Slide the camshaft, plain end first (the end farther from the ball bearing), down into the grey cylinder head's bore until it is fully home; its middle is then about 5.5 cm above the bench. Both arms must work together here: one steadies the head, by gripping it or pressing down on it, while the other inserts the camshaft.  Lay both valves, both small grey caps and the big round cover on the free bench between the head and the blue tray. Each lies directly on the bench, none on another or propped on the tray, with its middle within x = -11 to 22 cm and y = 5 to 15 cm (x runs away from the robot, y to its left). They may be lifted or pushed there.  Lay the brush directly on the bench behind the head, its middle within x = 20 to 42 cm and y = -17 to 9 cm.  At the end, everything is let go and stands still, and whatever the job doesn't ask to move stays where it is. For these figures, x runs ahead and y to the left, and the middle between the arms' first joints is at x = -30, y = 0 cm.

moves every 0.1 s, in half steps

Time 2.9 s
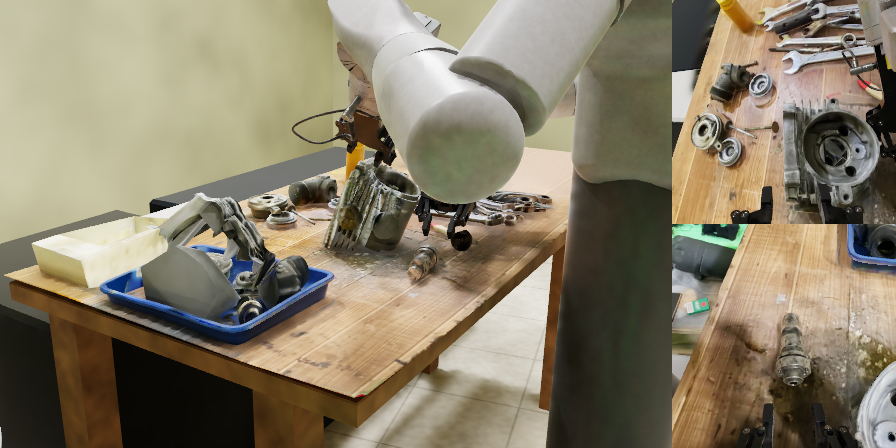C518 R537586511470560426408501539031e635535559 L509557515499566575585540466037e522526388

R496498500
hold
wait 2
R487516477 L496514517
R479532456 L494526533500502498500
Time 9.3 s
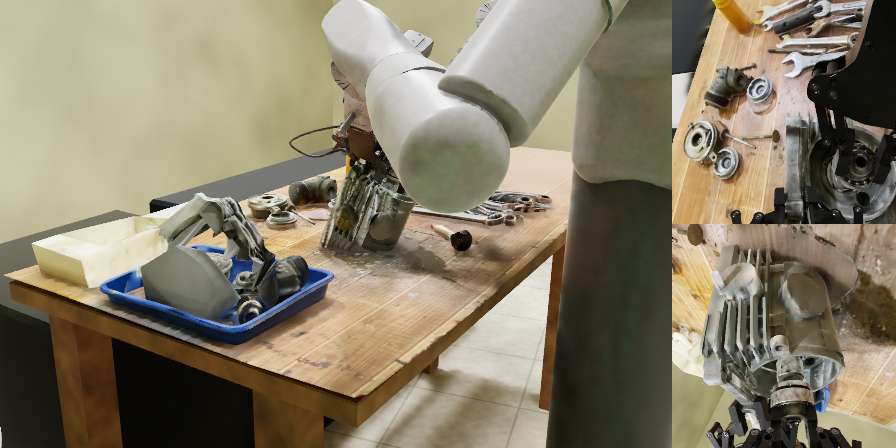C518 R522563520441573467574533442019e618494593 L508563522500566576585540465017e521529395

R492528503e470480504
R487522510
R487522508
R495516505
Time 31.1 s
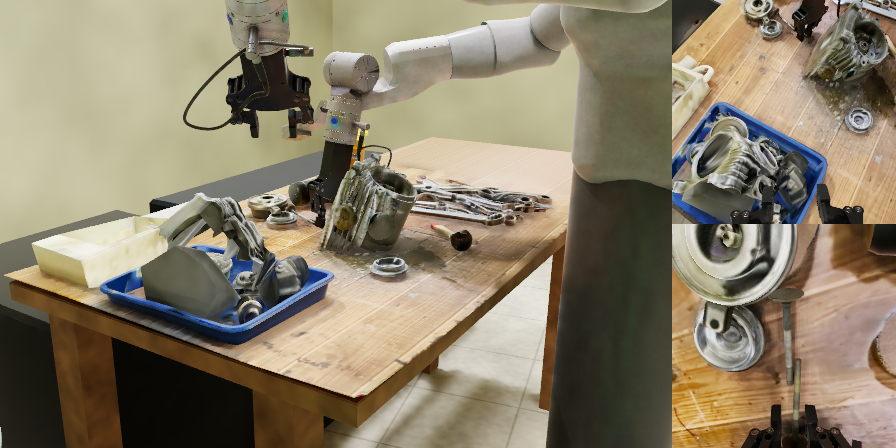C518 R494595549483598487577521561018e583518567 L480538458502574567600499499036e535493359

R502512500500500498493e500514486
R502508496500500500484
R502506498500500500487
R502504498500500500495
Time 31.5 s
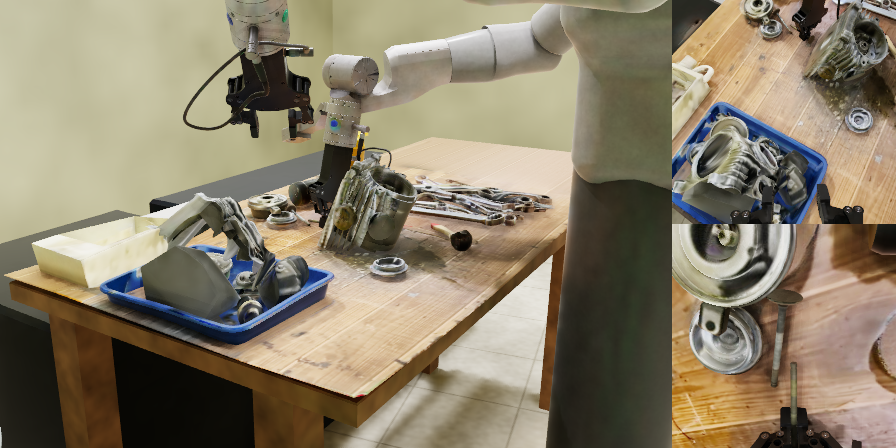C518 R494596548484598487577521561004e583520566 L480538458502574567600499499036e535493359

hold
hold
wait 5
R495480495500498500497
R489458489500496500497
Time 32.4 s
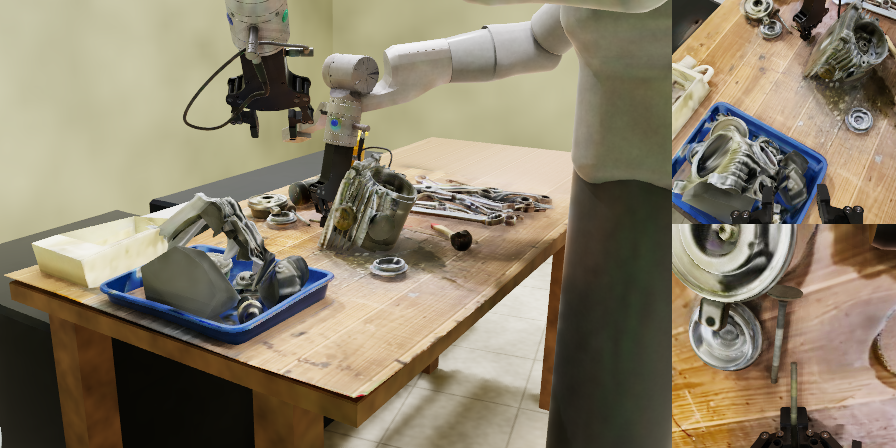C518 R494594548484598487576520561004e581519565 L480538458502574567600499499036e535493359

R459446459502486502497
R433444429502476504497
R427460394502470504497
R434474381502470504497
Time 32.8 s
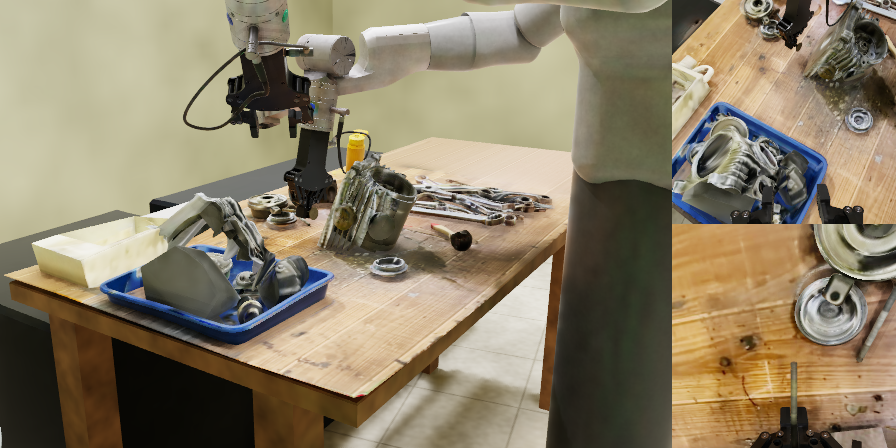C518 R483587533485598486565520573005e571515558 L480538458502574567600499499036e535493359

R456486368502474502497
R472490364500476502497
R504500367500482500497
R529506370498488498497
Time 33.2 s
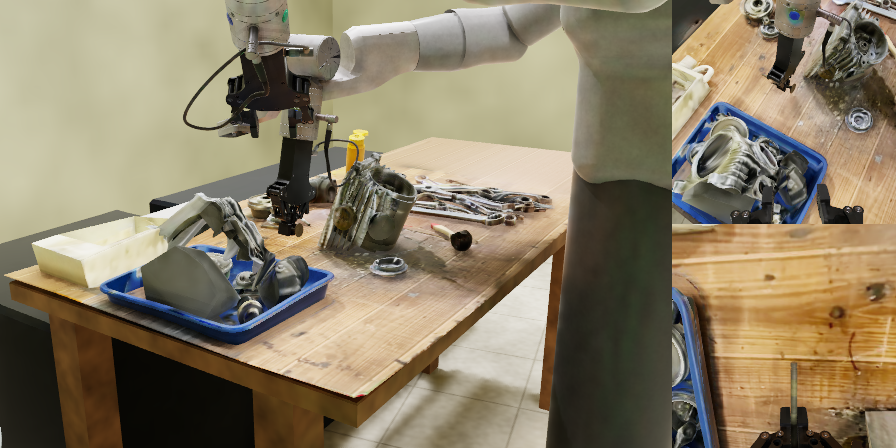C518 R481586507487598485555520581005e563515545 L480538458502574567600499499036e535493359

R554520393496492498497
R567528416496494498497
R557534455
R540534479500496498497
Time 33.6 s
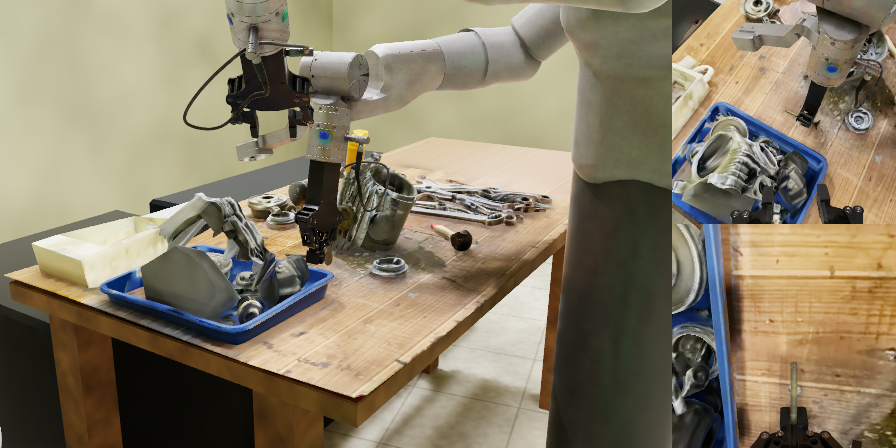C518 R491592492488598483552521583005e567521542 L480538458502574567600499499036e535493359

R520526496e504498514
R508520499e496490515
R497508510502500500514
R497500508500500500513
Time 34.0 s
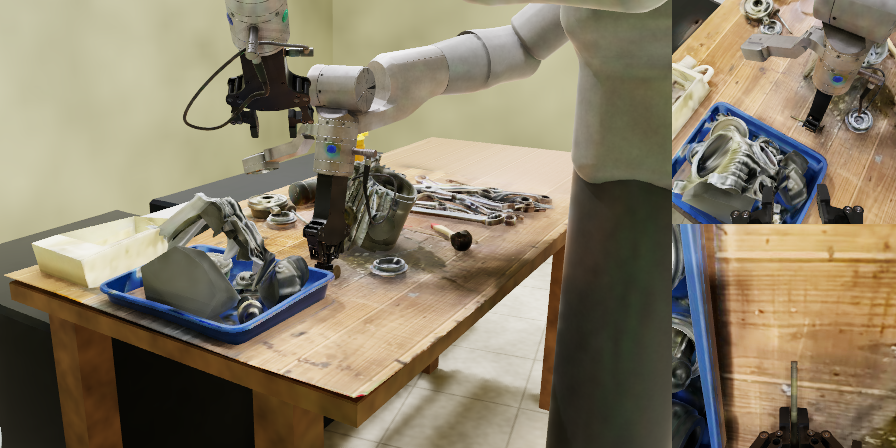C518 R493595491489598482551521583010e568521544 L480538458502574567600499499036e535493359

R496496504500500500510
R498498504
R498498504
R498498504
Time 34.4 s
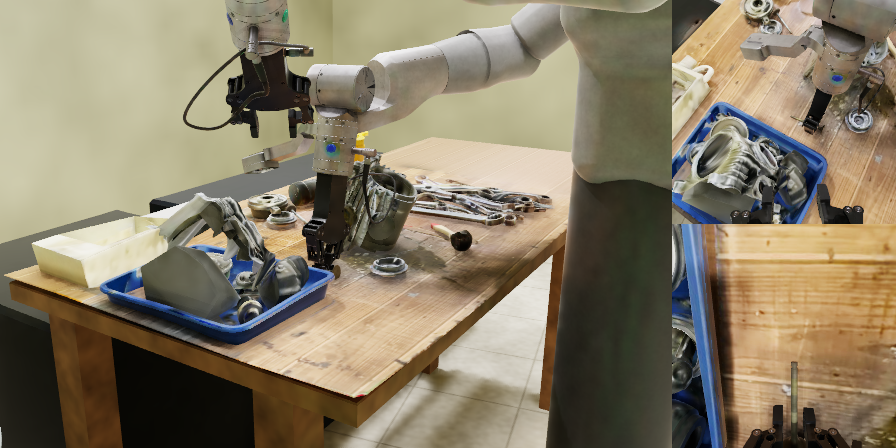C518 R493595491489598482551521583016e568521544 L480538458502574567600499499036e535493359

hold
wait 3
R487482512500502502500
R474462521502506502500
R447454549508512503500
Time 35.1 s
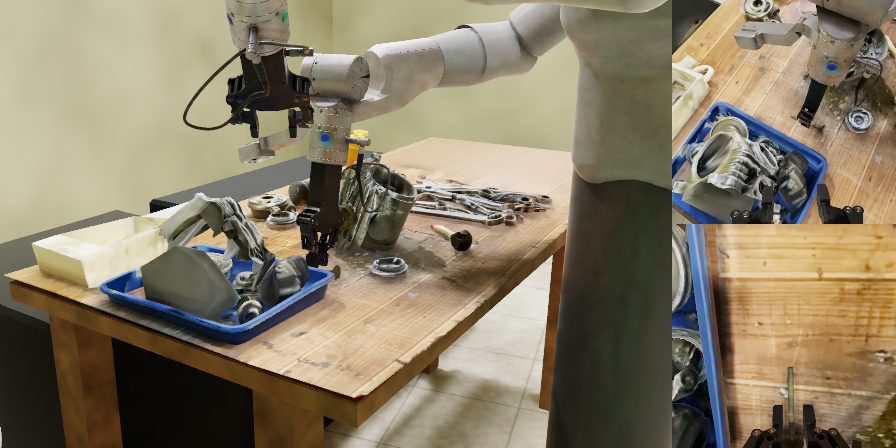C518 R490591495488598484553520582016e566519545 L480538458502574567600499499036e535493359

R425458567511516505500
R430468591513520505500
R444478603515524506500
R471490616513526507500
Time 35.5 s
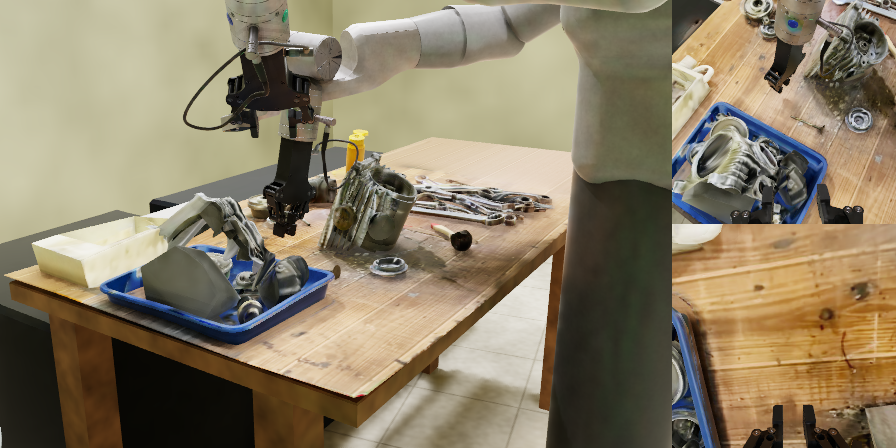C518 R478585513484599495564515575016e563513546 L480538458502574567600499499036e535493359

R492496624509526509500
R511500628507526509500
R523502624505526507500
R527500624501524508500
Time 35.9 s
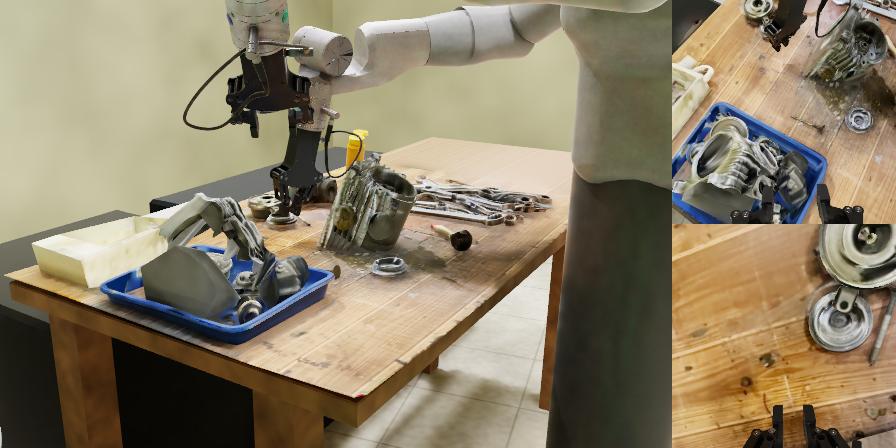C518 R480585537478597502576516563016e570514558 L480538458502574567600499499036e535493359

R525498626501522510500
R520500614501522508500
R511500597501520506500
R502504568501514506500
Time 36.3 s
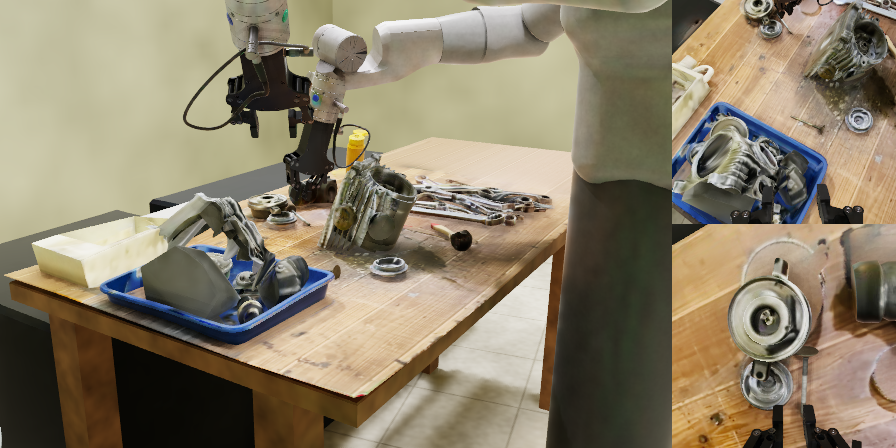C518 R482584558473596506583520552016e578514568 L480538458502574567600499499036e535493359

R500508548500510504500
R501508524
R501504508
hold
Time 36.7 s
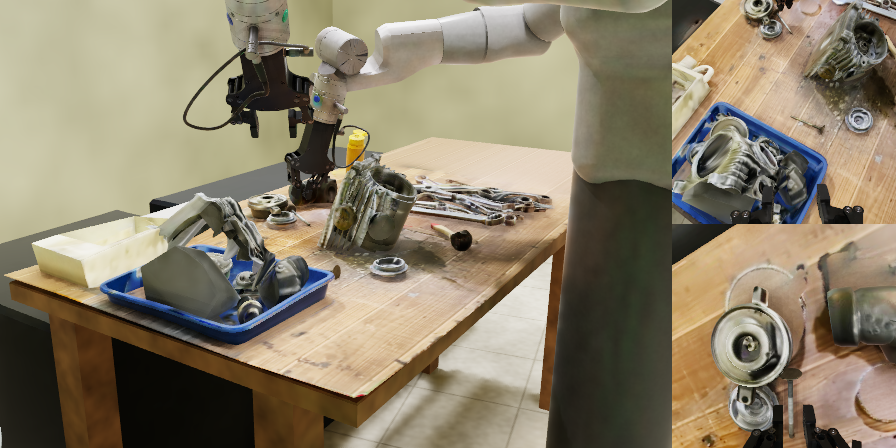C518 R483585563472596507584521550016e579514568 L480538458502574567600499499036e535493359

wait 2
R492524503
R487548506
R492552503
R494540499
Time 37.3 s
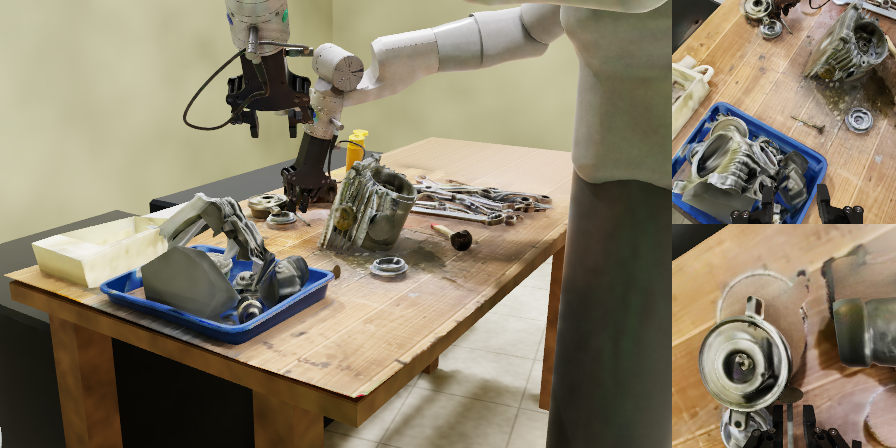C518 R480593564472596507584521549016e577514566 L480538458502574567600499499036e535493359

R494524497
R496518498
R498510498
R502510498
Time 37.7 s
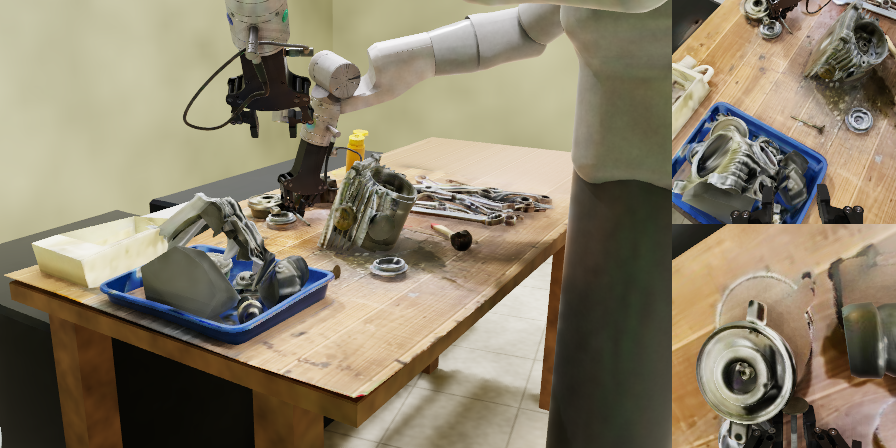C518 R479595564471596507584522549016e575515564 L480538458502574567600499499036e535493359

R504510498500498498484
R506510497500500498484
R504506498500500498493
R504504498500500500495
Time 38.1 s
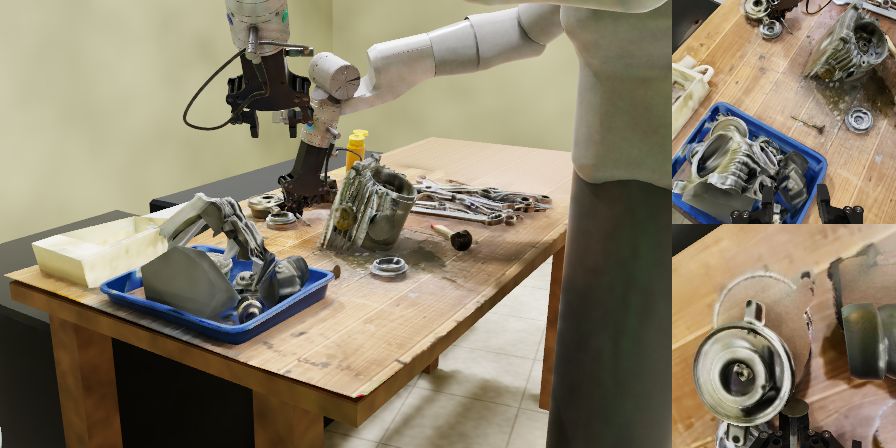C518 R479595564472596507584521550006e575515564 L480538458502574567600499499036e535493359

R504504498500500500495
R504506498500500498495
R502504500
R502504500
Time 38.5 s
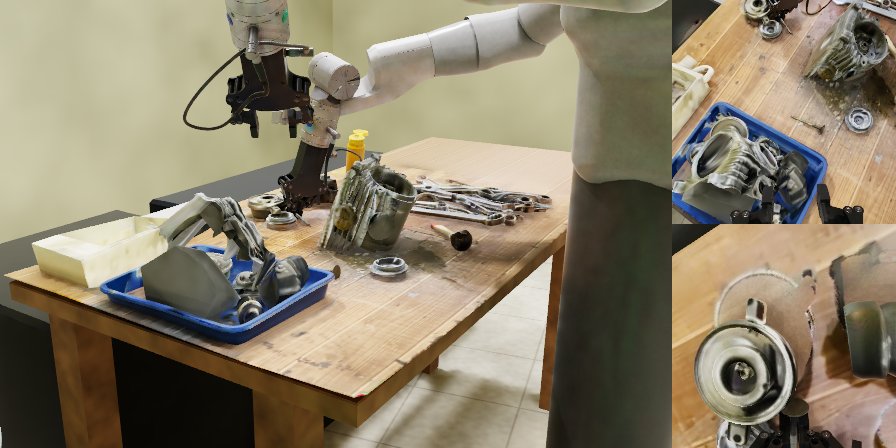C518 R479595564472596507584521550006e575515564 L480538458502574567600499499036e535493359

R504504500
R504504500
R504504500
R504504500
R504504500
R504504500
R512502499
R520498496
R519480490500496500496
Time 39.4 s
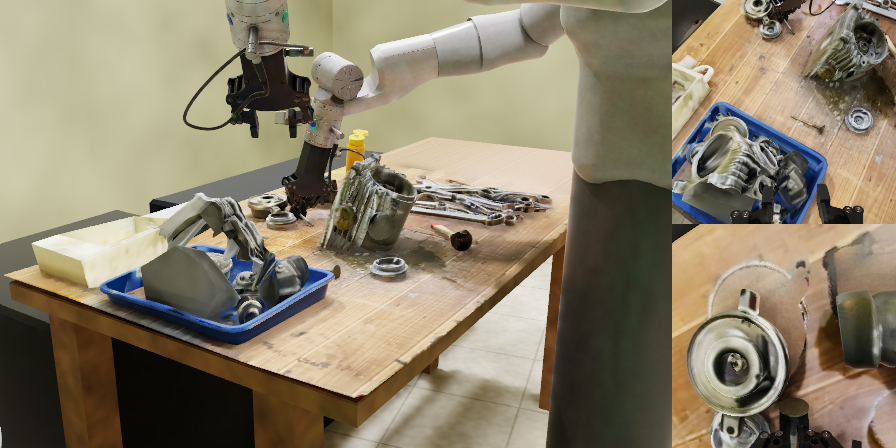C518 R482595563473596507584520550006e577515565 L480538458502574567600499499036e535493359

R512462484500492502496
R493442455500484504496
R481434428500476504496
R470436397500470504496
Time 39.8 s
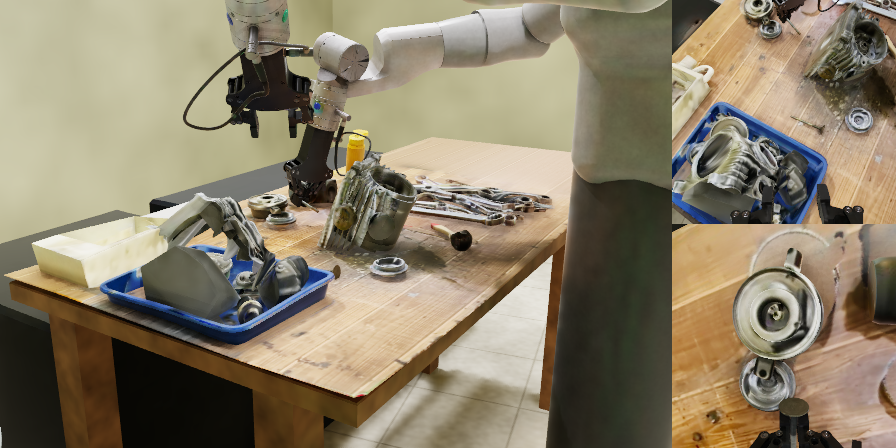C518 R482586553472596504577520560006e577514566 L480538458502574567600499499036e535493359

R468444383500468504496
R475454372498468504496
R481462371500468504496e467502460
R491472370500466502496
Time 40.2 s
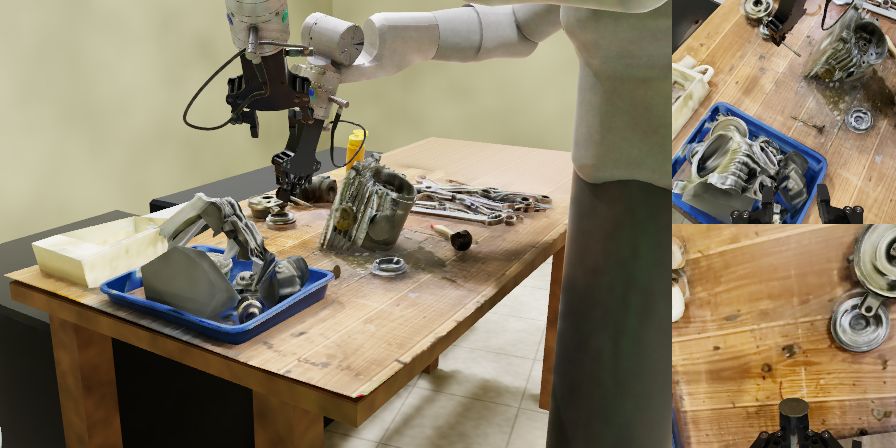C518 R478578529470596498562521576006e571514560 L480538458502574567600499499036e535493359

R498478363498466502496
R513488368500464502496
R521492371500462502496
R540504378500460500496e483496478
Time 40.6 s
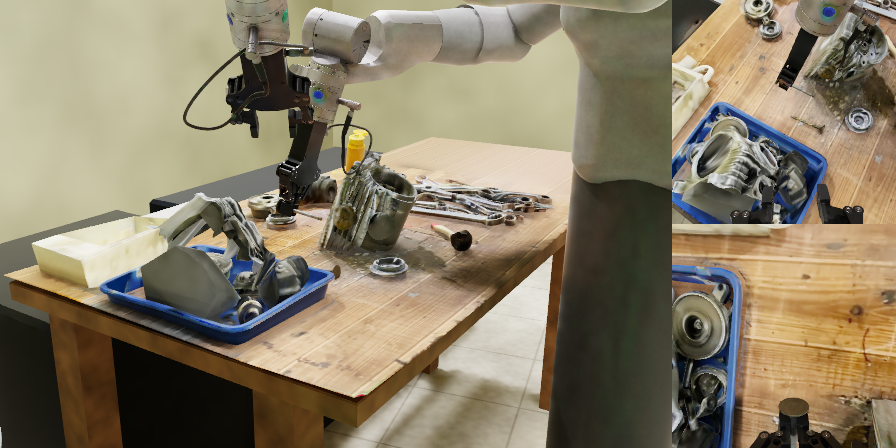C518 R482577503472595490540521589005e567515553 L480538458502574567600499499036e535493359

R553514383500458500496e488496483
R569528403500456500496
R579538416500456500496
R578552444500462498496
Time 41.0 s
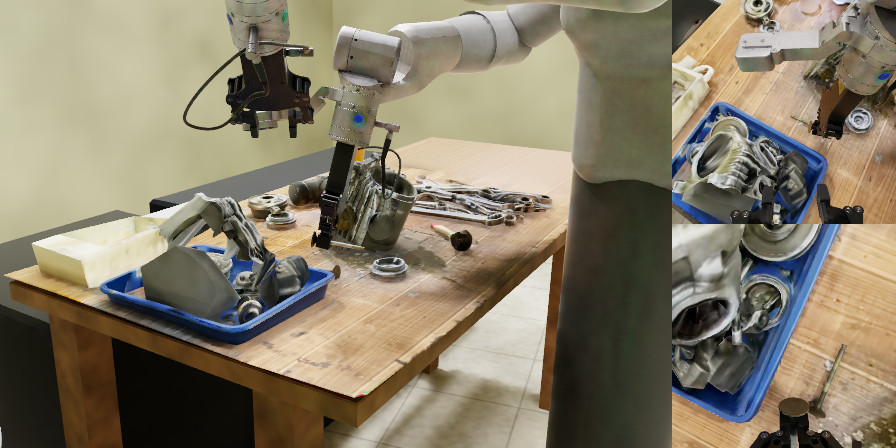C518 R496584484477596482511521597005e567516551 L480538458502574567600499499036e535493359

R568556466498468498496
R545548487500480498496
R528538495500490498496e505500507
R510524499e499496506
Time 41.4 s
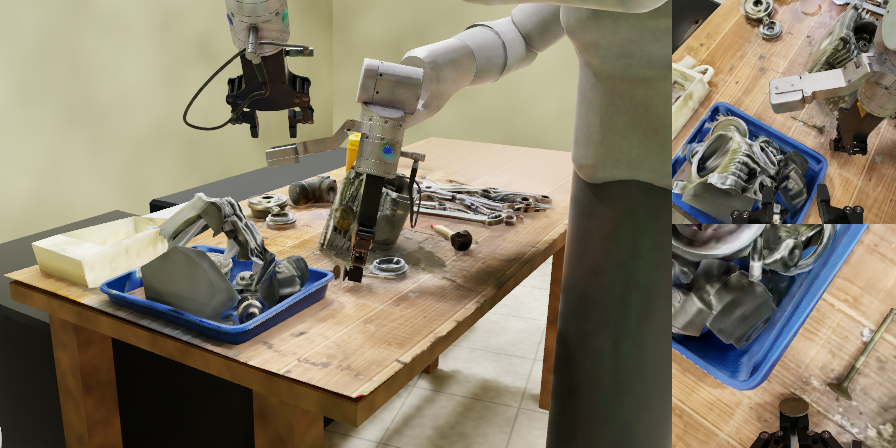C518 R505593480481596479499522598005e570519552 L480538458502574567600499499036e535493359

R499516506
R495506505500502502514
R498502500500502502513
R498498498500500502510
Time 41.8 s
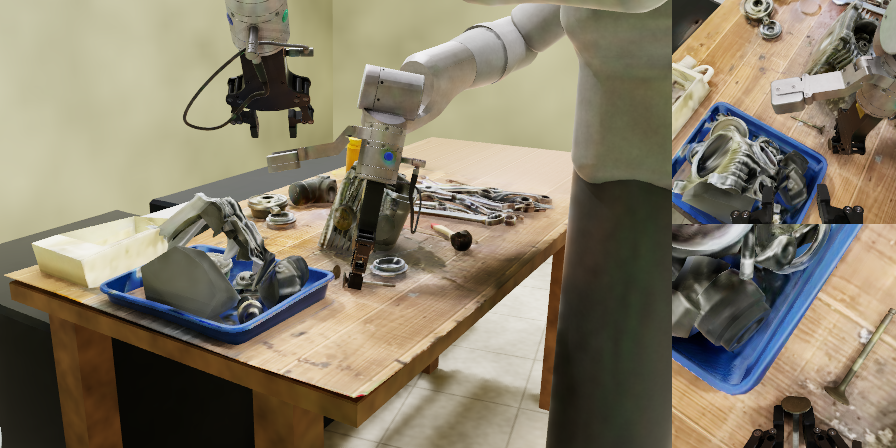C518 R504595480480596479499521598015e570518552 L480538458502574567600499499036e535493359

hold
hold
hold
R495474507
R491446511502502500500
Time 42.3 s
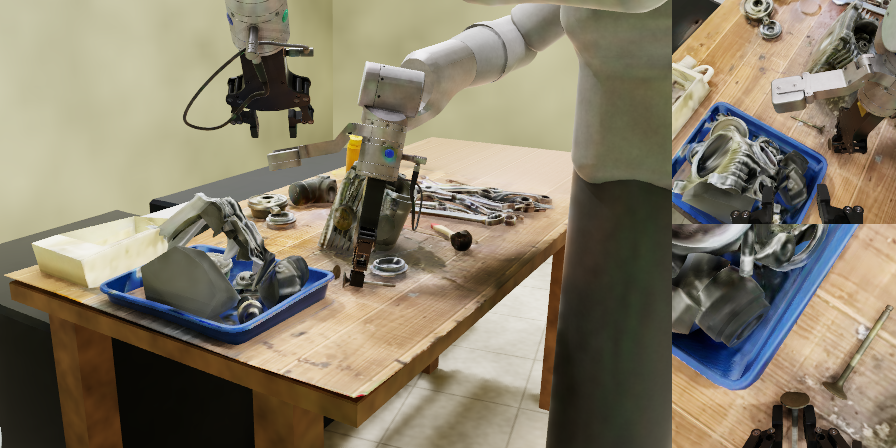C518 R505592481481596480500521598017e569517552 L480538458502574567600499499036e535493359

R457418525506506501540
R428406539510508501540
R411422565514512502540
R409442583517516504521
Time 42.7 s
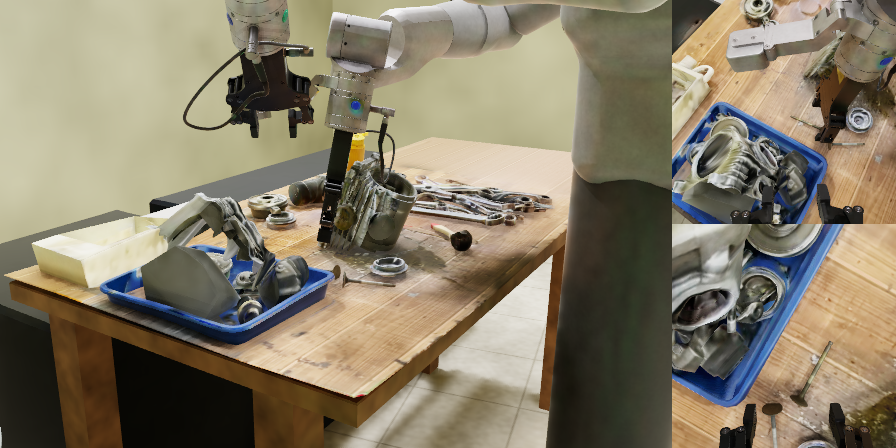C518 R492578491481598489507513599063e563509553 L480538458502574567600499499036e535493359

R426466607517524506510
R439478616515528510500e497466529
R459492630516534514500e513478545
R470496638516538518500
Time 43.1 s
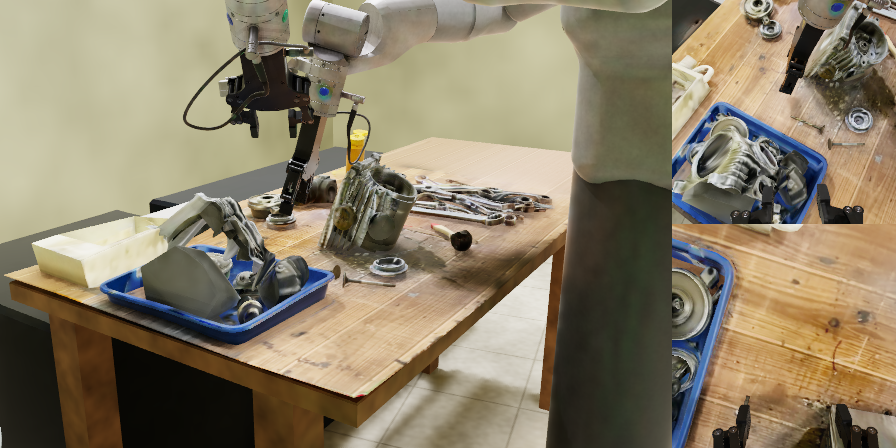C518 R482575515473596505527503596069e563504558 L480538458502574567600499499036e535493359

R486504635514540518500
R494510634512542519500
R500520623512542517500
R502526617510540517500
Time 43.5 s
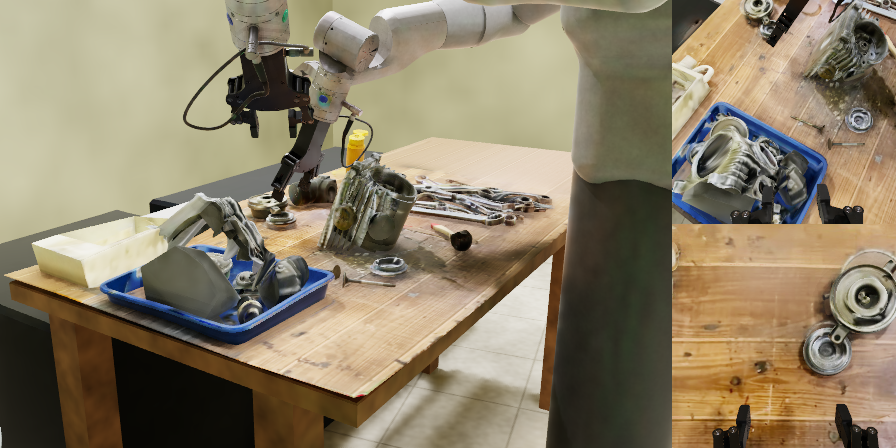C518 R480578541464591523554500584069e570506566 L480538458502574567600499499036e535493359

R501530578507528511500
R500534552505518505500
R496520521500506504500e498494502
R498506504e496490504
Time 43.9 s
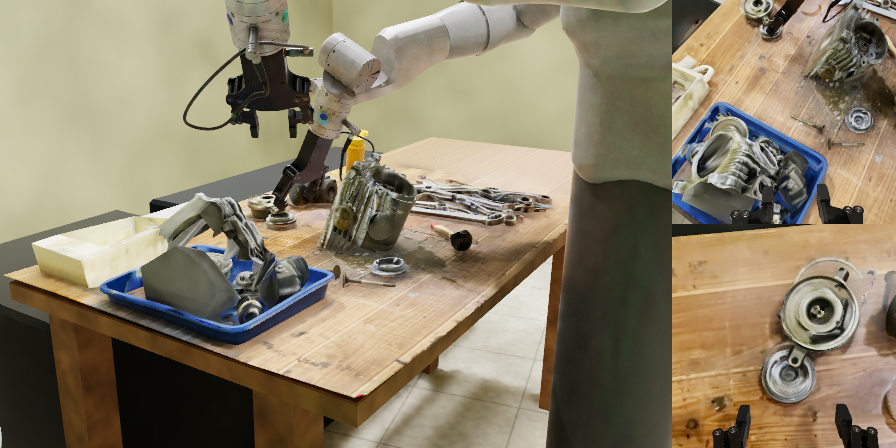C518 R480584550464589529563500578069e572508567 L480538458502574567600499499036e535493359

R494492503
R494492501
R496494500
R496496500
R498496500
hold
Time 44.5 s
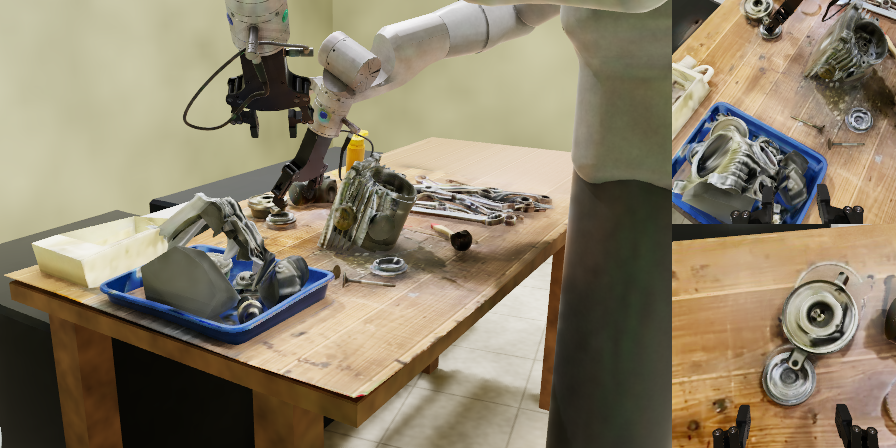C518 R480583550463588529563501578069e572507567 L480538458502574567600499499036e535493359

hold
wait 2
R485528510
R472558519
R482562516
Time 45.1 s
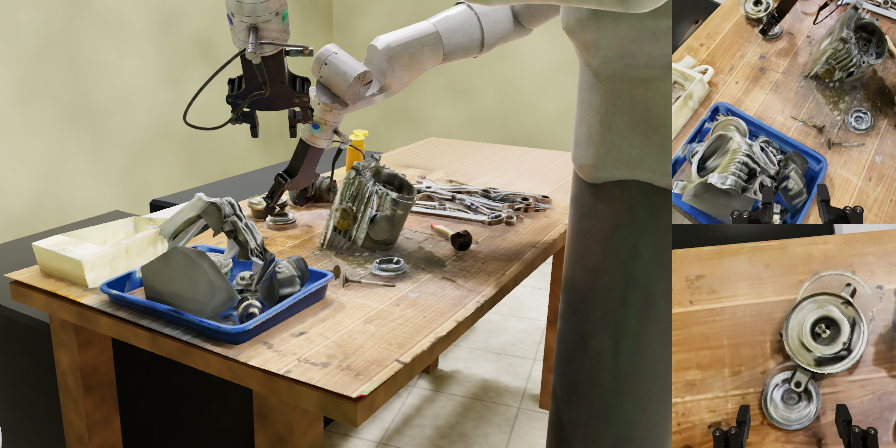C518 R476589553462588529563501578069e570508565 L480538458502574567600499499036e535493359

R489546507
R492528503
R496522502
R498514500502500498470
